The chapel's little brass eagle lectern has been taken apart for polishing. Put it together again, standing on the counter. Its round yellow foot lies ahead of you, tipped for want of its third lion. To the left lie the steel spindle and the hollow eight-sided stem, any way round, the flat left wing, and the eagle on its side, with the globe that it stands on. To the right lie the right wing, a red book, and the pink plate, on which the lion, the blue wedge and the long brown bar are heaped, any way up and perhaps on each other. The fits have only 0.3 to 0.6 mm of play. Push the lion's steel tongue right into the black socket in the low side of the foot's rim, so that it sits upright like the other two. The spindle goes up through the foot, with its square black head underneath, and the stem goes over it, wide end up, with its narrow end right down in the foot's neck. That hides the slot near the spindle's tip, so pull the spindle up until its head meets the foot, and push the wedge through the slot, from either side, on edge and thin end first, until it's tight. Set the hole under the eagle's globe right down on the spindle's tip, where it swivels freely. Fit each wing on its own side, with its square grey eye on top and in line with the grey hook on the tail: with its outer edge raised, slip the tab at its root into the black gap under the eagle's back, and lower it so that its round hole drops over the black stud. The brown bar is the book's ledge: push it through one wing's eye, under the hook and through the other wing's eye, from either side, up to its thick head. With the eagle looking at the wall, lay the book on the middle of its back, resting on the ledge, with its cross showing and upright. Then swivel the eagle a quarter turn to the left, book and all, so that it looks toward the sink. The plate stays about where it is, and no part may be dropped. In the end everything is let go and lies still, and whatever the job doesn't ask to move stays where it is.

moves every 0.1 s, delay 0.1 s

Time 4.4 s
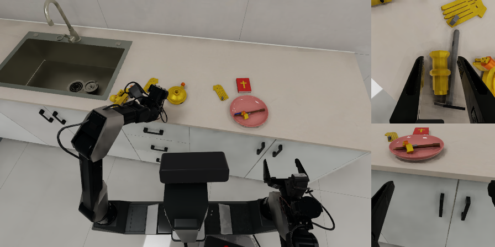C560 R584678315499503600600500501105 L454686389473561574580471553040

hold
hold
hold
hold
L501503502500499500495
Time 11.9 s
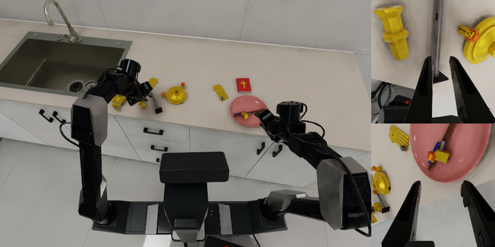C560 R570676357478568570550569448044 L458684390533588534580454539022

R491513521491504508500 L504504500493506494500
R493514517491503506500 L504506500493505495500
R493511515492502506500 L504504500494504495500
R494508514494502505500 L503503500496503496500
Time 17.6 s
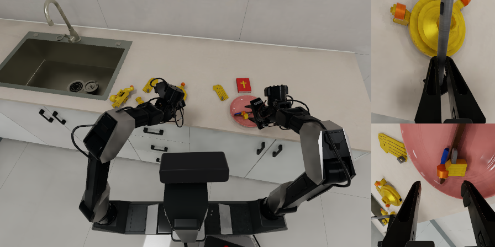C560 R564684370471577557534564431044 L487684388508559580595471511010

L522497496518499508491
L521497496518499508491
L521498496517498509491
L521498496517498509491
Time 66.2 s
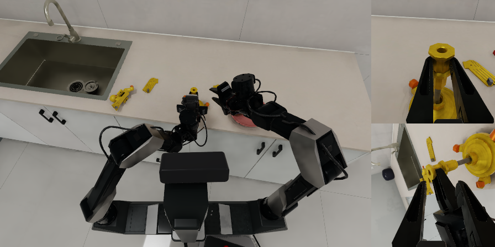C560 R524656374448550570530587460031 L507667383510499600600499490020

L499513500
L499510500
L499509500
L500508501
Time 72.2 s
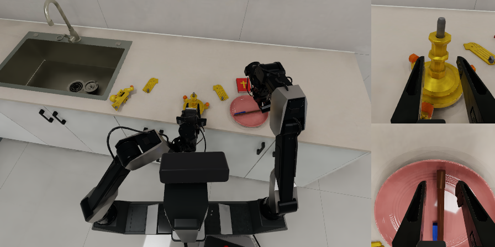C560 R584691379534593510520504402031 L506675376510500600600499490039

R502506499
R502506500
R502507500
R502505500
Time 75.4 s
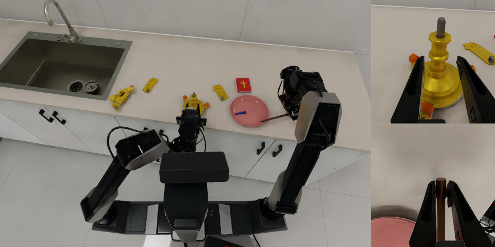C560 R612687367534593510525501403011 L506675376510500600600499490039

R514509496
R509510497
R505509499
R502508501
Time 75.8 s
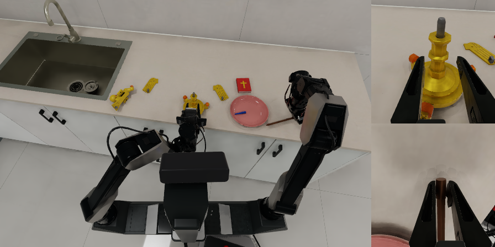C560 R617692366534593511526502403011 L506675376510500600600499490039

R500507501
R500506501
R500503501
R500503502
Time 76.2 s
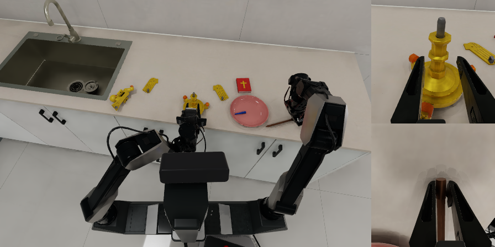C560 R617694366534593511526502403011 L506675376510500600600499490039

R499505501
R499504501
R499503501
R499501502
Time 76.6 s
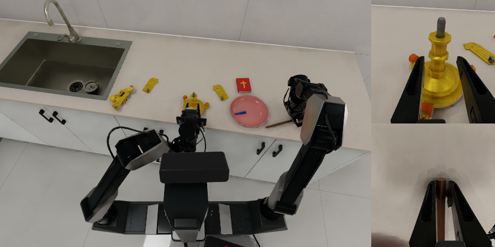C560 R617696366534593511526502403011 L506675376510500600600499490039

hold
hold
R499499502
R499499502
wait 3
R500499500500500500514 L499497500499502500486
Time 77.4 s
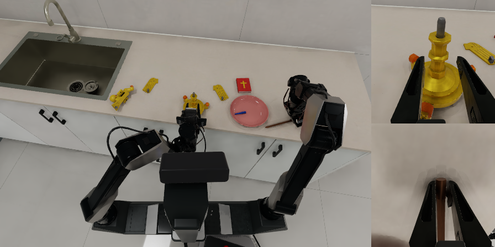C560 R617696366534593512526503403011 L506675376510500600600499490039

R500500500500500500510 L499494500497504501486
R500500500500500500507 L497487500493508502492
L494482501491511503500
R499497500 L491477502490512503500
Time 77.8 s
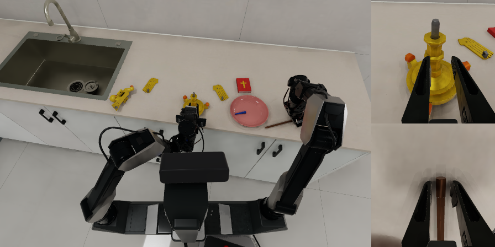C560 R617696366534593512526503403020 L507672375521509597598501479026

R499493499 L491477502490512502500
R497487500 L493483502493509502500
R494482500 L494486503495505501500
R483482504501500502500 L497495502497502501500
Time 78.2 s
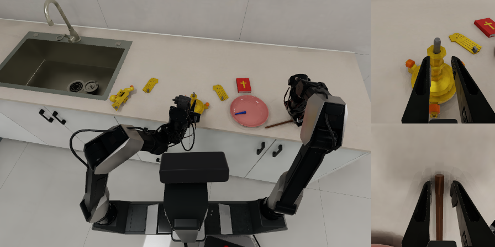C560 R616693366534594511526502403020 L504665375533519592594501466026

R474484507501501504500 L498499501
R466490510501501506500
R463495511501501507500
R464500510500500507500 L499502501
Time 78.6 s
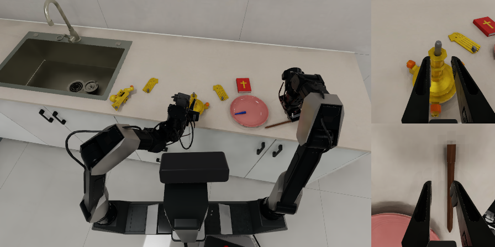C560 R604688369527596512523506403020 L504665376534520592594501466026

R465500510499500506507 L499502501
R464499510499501506507
R464499511500501506500
R463500511500501506500
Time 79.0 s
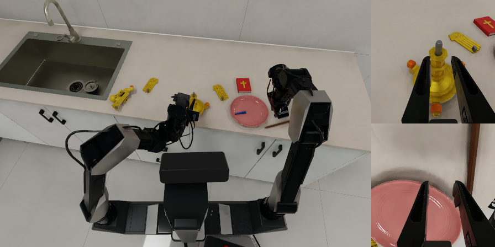C560 R591688372518598511521508402026 L504665376534521592594501466026

R463500510500501507500
R464500510500500507500
R469500509499501505500
R474500508499501504500
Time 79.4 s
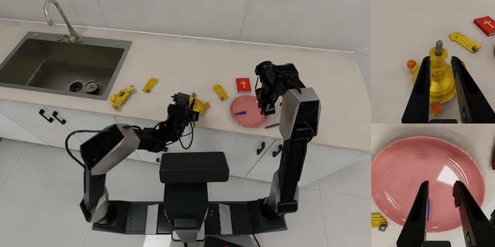C560 R577687375509599511518509402026 L504665376534521592594501466026

R478501506500500504500
R482501505500500503500
R486500504500501502500
R490500503
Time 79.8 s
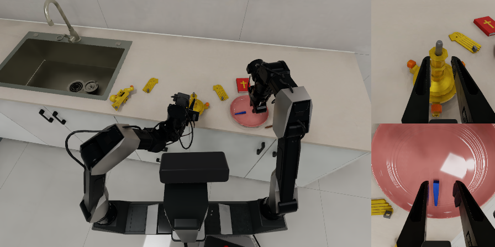C560 R570687377505599511517510402026 L504665376534521592594501466026

R492501502499500501500
R492501502499500502500
R491501502
R492501502500501501500
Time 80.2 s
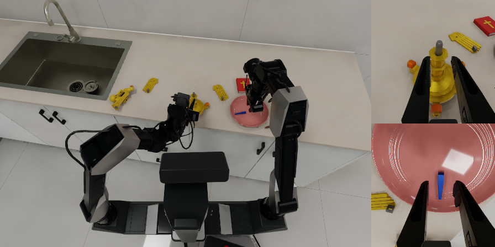C560 R567687377503599511516510402026 L504665376534521592594501466026

R491500502
R495500501
R497501500
hold
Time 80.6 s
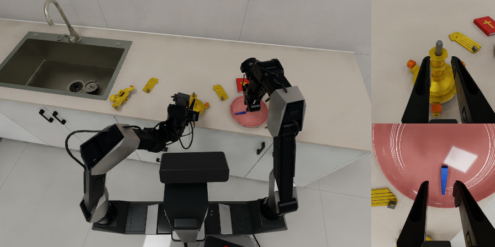C560 R565687378502599511516511402026 L504665376534521592594501466026

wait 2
R499505499498500501500
R499509499496500501500
R500513499495500500500
R500515499495500500500
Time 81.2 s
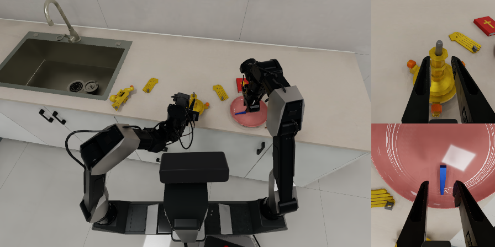C560 R564689377502600507516507401026 L504665376534521592594501466026

R500513499495499500500
R500509499497500500500
R501508500
R501507500
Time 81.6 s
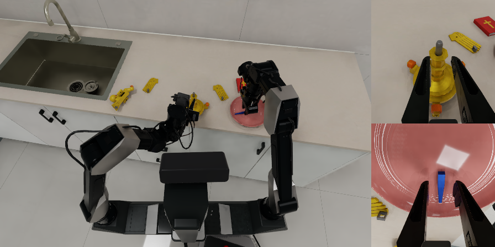C560 R564693377502600503516502401026 L504665376534521592594501466026

R501508500
R501505499
R502504499
R501503499
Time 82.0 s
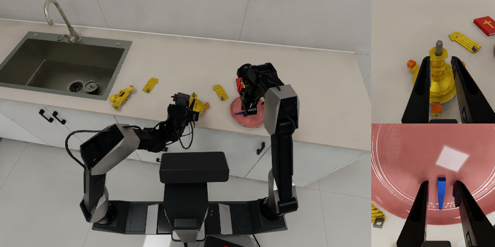C560 R564696377502600503516502401026 L504665376534521592594501466026

R501501500
hold
R501501500499500500474
R502501500499500500474
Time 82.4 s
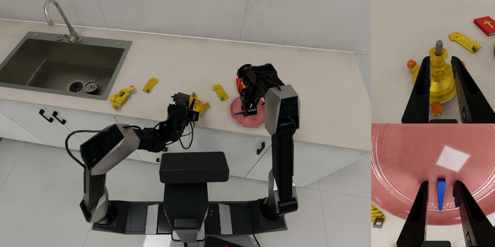C560 R564696377502600503516503401014 L504665376534521592594501466026

R502501500499500500487
R501501500500500500494
R501501500500500500494
R501500500500500500494
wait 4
R500496500 L502501504
R500492500 L504503507
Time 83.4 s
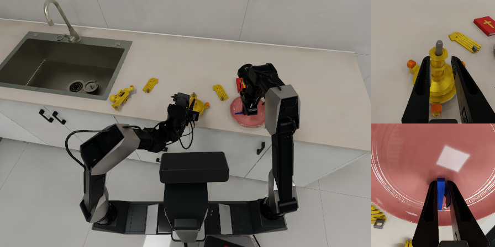C560 R564696377502600503516502401008 L504665376534521592594500465026

R498484501504499501494 L507505514
R496478503507499502494 L510508518
R491477505512498503494 L509507518
R486479507515496505494 L507506515
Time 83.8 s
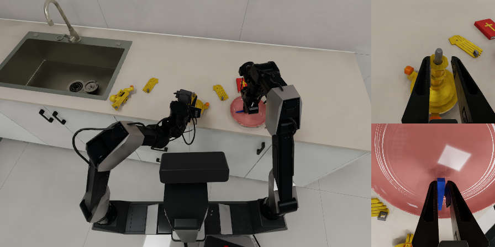C560 R564691378500600509516509402008 L507667382534521592594500466026

R482483506518494506494 L504503510
R480485506519494506494 L503501507
R480486505519494507494 L502501503
R479487506519494507494
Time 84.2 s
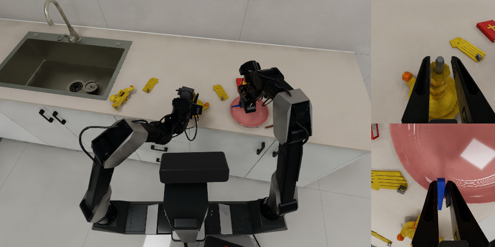C560 R557686382489594532521534408008 L508668385533520592594500466026

R480487506519494507494 L500501500500501501474
R480487505519494507494 L500500500500501500474
R480487505520494506494 L500500500500500500487
R480488505520494506494 L500500500500500500491
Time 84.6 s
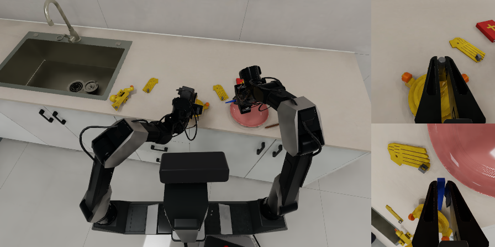C560 R550682386478581554523558422007 L508668385534521592594500465010

R479488505519493507494 L500500500500500500491
R480489505519493507494 L500500500500500500491
R480489505519494507494 L500498500
R479489505518494506494 L500497500
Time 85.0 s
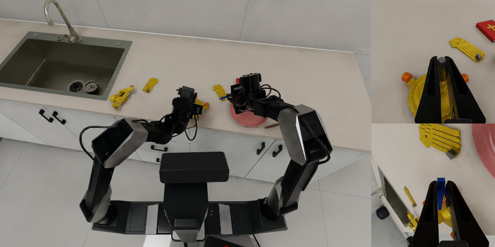C560 R543679389466562571521578442008 L508668385534521592594500465010

R479489505518494506494 L500495500
R479489506519494507494 L500493500
R480492505519494507494 L500492500
R480494505518493506494 L500491500
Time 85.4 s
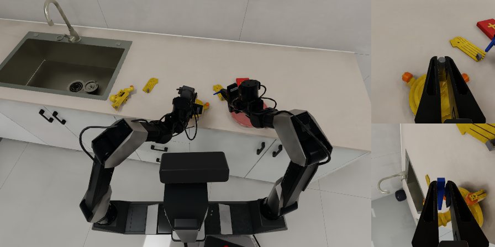C560 R536673392455537582516593467008 L508668385534522592594501465010

R479496506517493505494 L500491499
R479495507517494506494 L500492499
R480496505515494506494 L500492499
R482499503513495504494 L500493500
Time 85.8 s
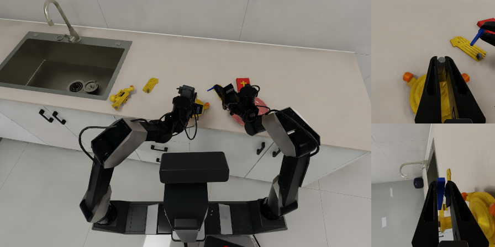C560 R529669395447512584509599491008 L508667385534522591594501465010

R486500502510496503494 L500494500
R487501499506497502494 L500495500
R489501497503498501494 L500496500
R488499496503499501494 L500498500
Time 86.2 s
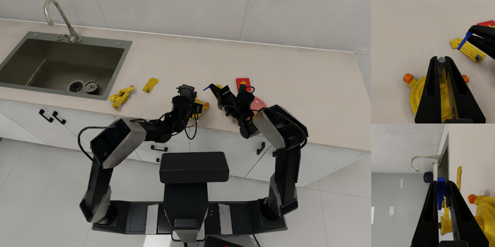C560 R524669395443503582506600501008 L508666385534522592594500465010

R490498497503499501494
R490500496
R492501495
R494499496
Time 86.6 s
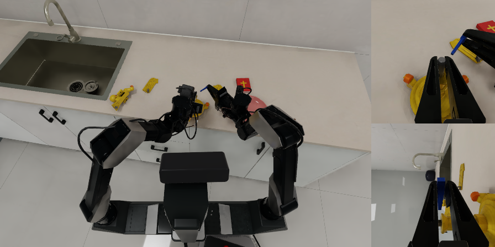C560 R522670394443501582505600503008 L508666385534522592594500465010

R496499498
R498498499
R498498499
R498498499
R498498499
R498498499
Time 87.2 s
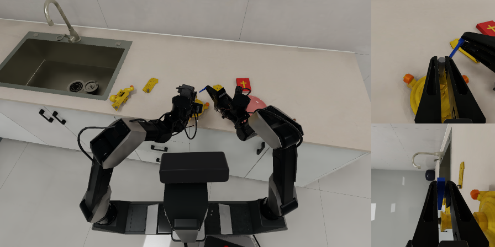C560 R521670394443501582505600503008 L508666385534522592594500465010

R499498499
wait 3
R499500499
R497500498
R495501497
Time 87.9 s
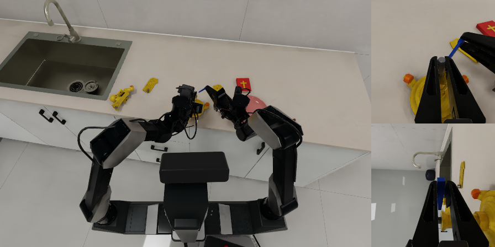C560 R520670393443500582505600503008 L508666385534522592594500465010

R494502496
R495502496
R495502496
R495502496500499500494
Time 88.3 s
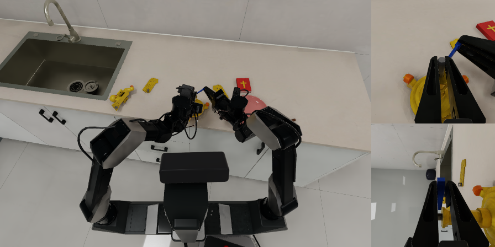C560 R519670392443500582505600503008 L508666385534522592594500465010

R495502496
R496502497
R496503498
R497503498
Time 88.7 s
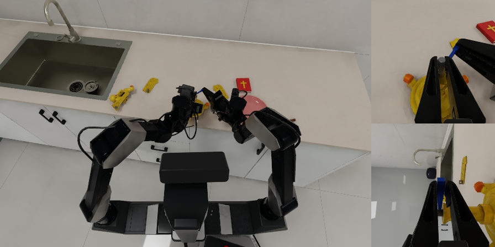C560 R517669391442499581504600504008 L508666385534522592594500465010

R497502498
R496502497
R495502496
R493501496
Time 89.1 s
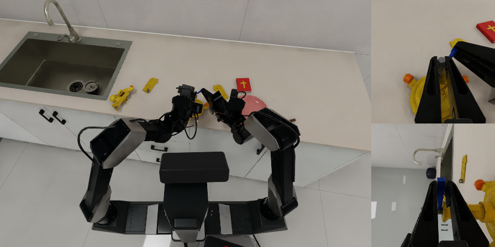C560 R516670390442500582505600504008 L508666385534522592594500465010

R493501495
R494501496
R494500496
R494500496
